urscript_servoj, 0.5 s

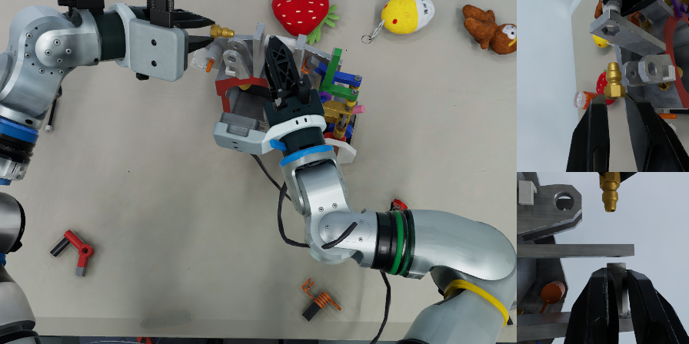R joints -77 -49 72 -31 -15 67 -5, 391 -60 247, 95 27 14, -16 4 99, 14. L joints -86 56 -51 33 -17 -17 -54, 418 21 249, 43 -79 -44, -60 12 -79, 14. Camera 80 -42 663, 36 0 -93, 0 -100 0
servoj([-1.3362, -0.8509, 1.2608, -0.5494, -0.2696, 1.1680, -0.0862]) # right
rq_move(212) # right
servoj([-1.4989, 0.9707, -0.8879, 0.5809, -0.2906, -0.3044, -0.9345]) # left
rq_move(211) # left

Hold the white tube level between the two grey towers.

servoj([-1.3350, -0.8562, 1.2609, -0.5441, -0.2703, 1.1627, -0.0884]) # right
rq_move(255) # right
servoj([-1.5307, 0.9139, -0.8942, 0.6258, -0.2690, -0.3458, -0.9419]) # left
rq_move(255) # left
